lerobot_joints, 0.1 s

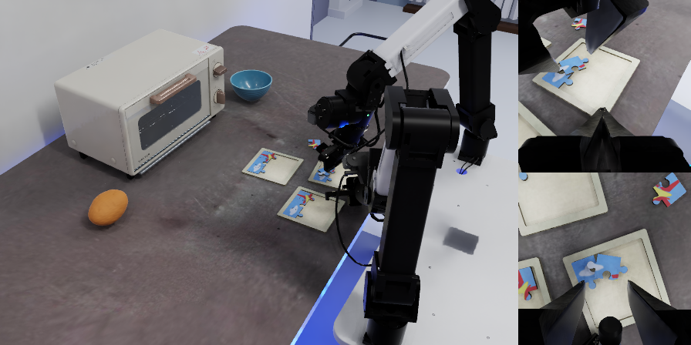R joints 53 104 69 -47 17 64, 255 -55 37, 28 -7 -96, -22 -98 1, 45. L joints -65 98 24 39 -11 -8, 186 -23 15, 51 -64 -57, -78 -62 0, 0. Camera -95 876 758, 40 -69 -61, -86 -51 0
{"right_j1.pos": 52.7, "right_j2.pos": 103.9, "right_j3.pos": 69.1, "right_j4.pos": -46.5, "right_j5.pos": 17.3, "right_j6.pos": 63.6, "right_grip.pos": 51, "left_j1.pos": -65.4, "left_j2.pos": 98.1, "left_j3.pos": 24.1, "left_j4.pos": 38.7, "left_j5.pos": -11.2, "left_j6.pos": -8.3, "left_grip.pos": 0}

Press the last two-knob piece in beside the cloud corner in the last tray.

{"right_j1.pos": 53.3, "right_j2.pos": 106.2, "right_j3.pos": 71.9, "right_j4.pos": -49.1, "right_j5.pos": 20.4, "right_j6.pos": 72.1, "right_grip.pos": 52, "left_j1.pos": -65.4, "left_j2.pos": 98.1, "left_j3.pos": 24.1, "left_j4.pos": 38.7, "left_j5.pos": -11.2, "left_j6.pos": -8.3, "left_grip.pos": 0}
